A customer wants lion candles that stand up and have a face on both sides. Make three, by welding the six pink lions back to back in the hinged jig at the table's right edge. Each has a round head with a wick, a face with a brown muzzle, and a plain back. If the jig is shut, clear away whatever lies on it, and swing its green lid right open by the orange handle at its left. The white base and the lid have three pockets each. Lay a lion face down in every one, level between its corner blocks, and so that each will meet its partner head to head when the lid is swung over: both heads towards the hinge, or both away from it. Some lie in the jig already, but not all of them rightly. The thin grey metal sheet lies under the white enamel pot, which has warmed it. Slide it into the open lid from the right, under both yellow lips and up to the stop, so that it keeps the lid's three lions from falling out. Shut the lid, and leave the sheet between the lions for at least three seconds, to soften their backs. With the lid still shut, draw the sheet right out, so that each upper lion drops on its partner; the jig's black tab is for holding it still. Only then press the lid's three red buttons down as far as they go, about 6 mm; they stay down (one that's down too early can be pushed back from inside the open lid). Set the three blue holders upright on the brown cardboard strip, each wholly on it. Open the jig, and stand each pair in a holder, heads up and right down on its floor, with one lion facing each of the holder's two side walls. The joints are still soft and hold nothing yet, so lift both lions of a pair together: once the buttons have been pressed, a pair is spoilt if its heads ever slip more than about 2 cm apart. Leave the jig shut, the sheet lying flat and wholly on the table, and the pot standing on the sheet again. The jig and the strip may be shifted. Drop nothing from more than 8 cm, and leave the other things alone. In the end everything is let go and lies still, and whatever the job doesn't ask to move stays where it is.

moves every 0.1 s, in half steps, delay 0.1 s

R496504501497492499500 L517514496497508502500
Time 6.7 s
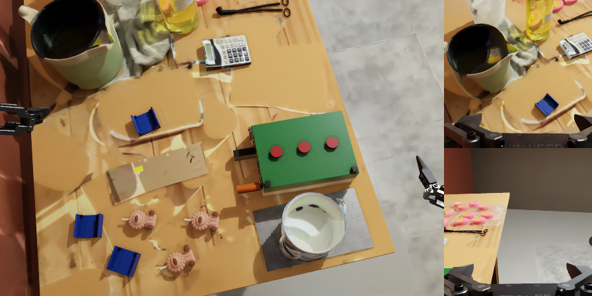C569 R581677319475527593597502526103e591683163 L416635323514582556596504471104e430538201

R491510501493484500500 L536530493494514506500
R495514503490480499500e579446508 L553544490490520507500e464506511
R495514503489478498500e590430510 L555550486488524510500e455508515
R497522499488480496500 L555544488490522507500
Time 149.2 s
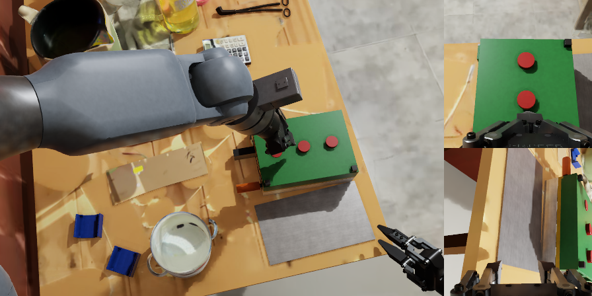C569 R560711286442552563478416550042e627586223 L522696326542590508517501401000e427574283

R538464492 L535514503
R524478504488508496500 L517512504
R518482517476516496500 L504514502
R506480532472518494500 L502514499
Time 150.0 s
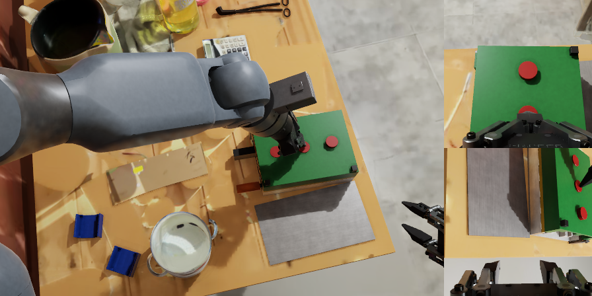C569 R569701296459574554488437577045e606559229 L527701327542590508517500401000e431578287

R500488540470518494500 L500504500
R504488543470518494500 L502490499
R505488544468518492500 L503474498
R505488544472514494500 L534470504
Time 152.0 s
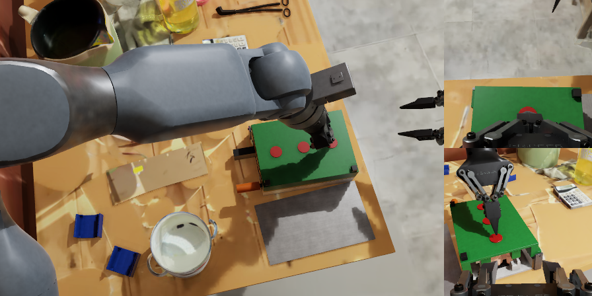C569 R568688335416552515517499599051e621593251 L541696329542590508517501401000e438581289

R504502499e513514487 L446474483491496504500
R503502498e515516486 L434488486482494505500
R505502497 L430494495480492506500e485474481
R505504497 L430494503483492506500e494472480
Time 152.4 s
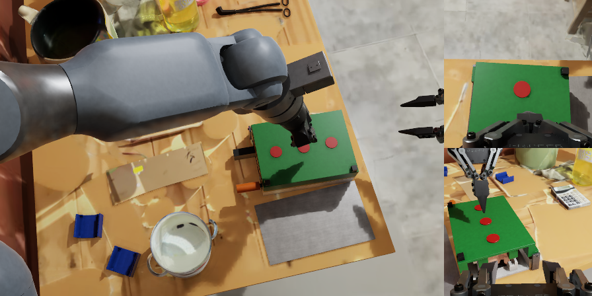C569 R568687335416552515517499599051e622595250 L530693326540592501520492402000e432577286

R505504497 L429496505483492506500
R505504497 L424500504480490506500
R505504497e510512489 L451498506486492504500e506484491
R505504497e511514488 L453498504486492504500e517482489
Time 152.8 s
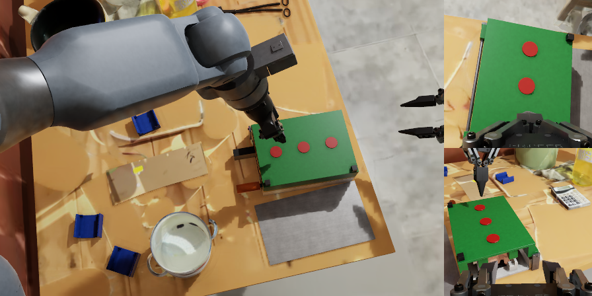C569 R568688335416553515517499599051e623595250 L514693327536593489527479406000e429574284

L442498502483494506500
L424500509480490506500
R503502498 L454500506488492503500
R503502498 L452502503486492504500e519490497
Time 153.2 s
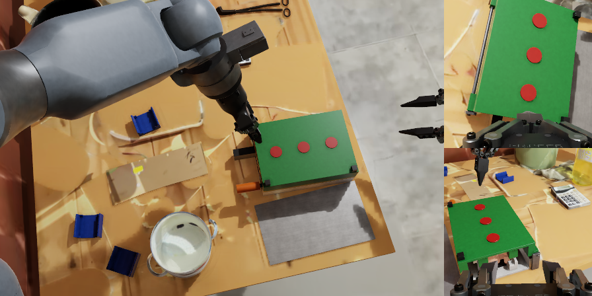C569 R568688335416552515517499599051e624596249 L503692327534592480533469411000e430573283

L439500494480492506500e526492500
L426498507481490508500
Re508510490 L431498504481490508500
Re508512490 L431502500480488506500
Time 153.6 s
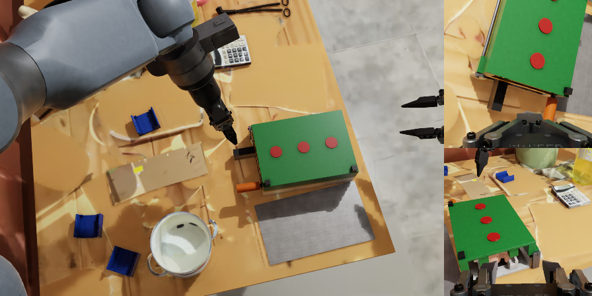C569 R569688335416553515517500599051e624597249 L490692325531589468539457418000e432573283

L434502498482490505500e510504505
L434500498494488502500e498486489
L433500496503486501500
L427498487503484498500
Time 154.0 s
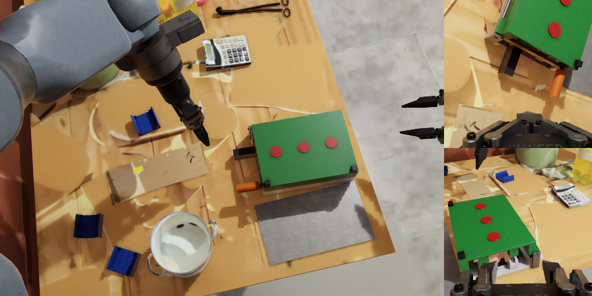C569 R569688335416552515517500599051e625598248 L476692325533588465547453425000e429573283

L454500487502490499500
L456500483502490499500e495474477
L446498480503486498500e491466468
L425500477504482499500
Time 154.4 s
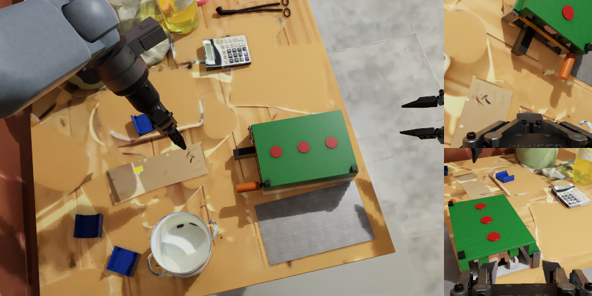C569 R569688335416552515517500599051e625598248 L464693323537588471553454429000e422568276

L438500464506478498514
L445500452508476497505e470458443
Re506508494 L472498461503486498500e500468464
Re507508493 L484500458513506501505
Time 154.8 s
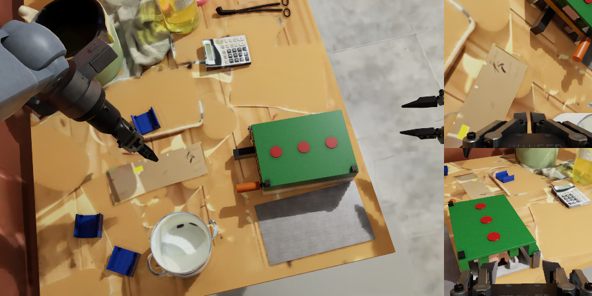C569 R569688335416553515517500599051e625598248 L453693316541589480562456435002e416561266

L494498454525518503508
L505496435528520503517
L518498429527520504512
L518500448516512502508
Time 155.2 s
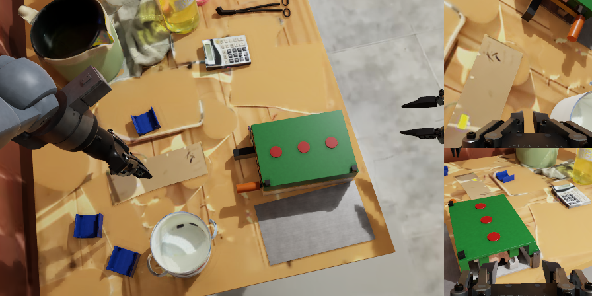C569 R569688335416552515517500599051e626599247 L453692307537593494553474419018e414554256

L517500456512510500512
L515500461516510502511
L518498457513510501508
L515500464510510501500
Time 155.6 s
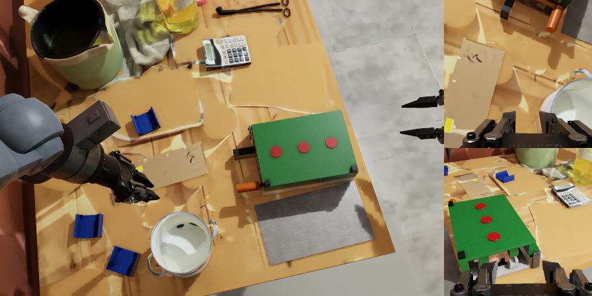C569 R569688335416552515517500599051e626599247 L456692300535594501548483414029e413550248

L508500476507506500500
L509500480506504501506
L506500484506504501506
L506500484506504501500
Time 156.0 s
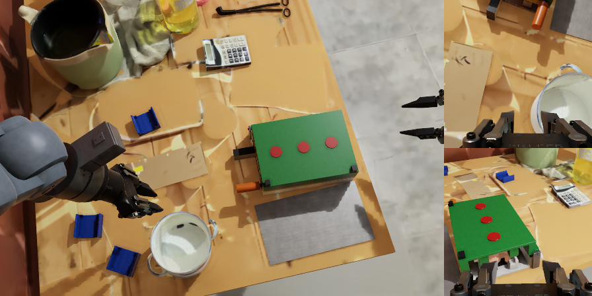C569 R569688335416552515517500599051e626599247 L458692296535594504544487411034e413548244

L506500487506504501500
L506500484504504499500
L505498485504504499500
L502498489
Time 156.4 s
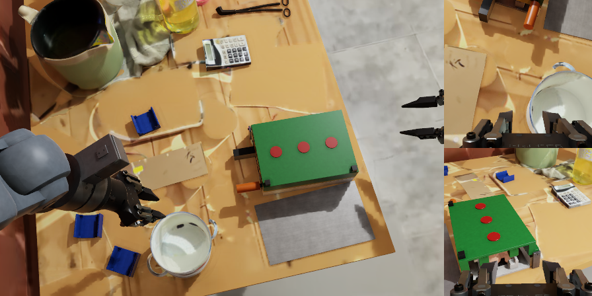C569 R569688335416552515517500599051e626599247 L459692294535594506542491410035e413547242

L504500495
hold
hold
hold
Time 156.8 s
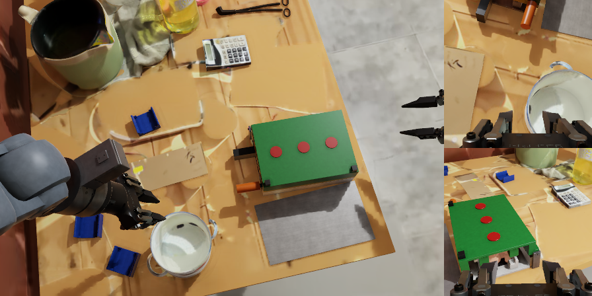C569 R569688335416552515517500599051e626599247 L459692293535594507542491409035e413547242

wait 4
L503518498
L508536497
L511542495
L513540498
L512534500
